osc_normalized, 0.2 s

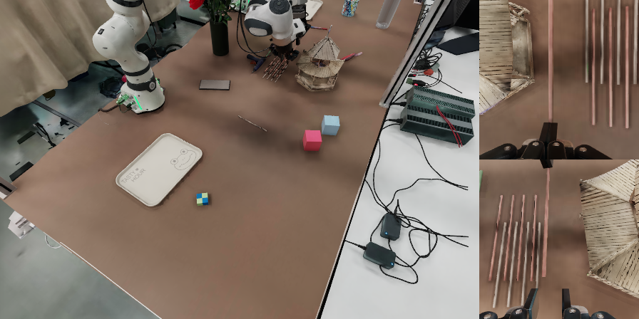R 494 -87 136, -2 47 -88, 100 2 -2, 26. L 483 110 122, 22 -12 -97, -98 0 -22, 3. Camera 857 -1141 858, -30 50 -81, 87 49 -2

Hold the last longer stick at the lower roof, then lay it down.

[-0.003, 0.046, -0.081, 0.000, 0.000, 0.000, 0.41, 0.007, -0.021, 0.000, -0.002, -0.003, 0.001, 1.00]
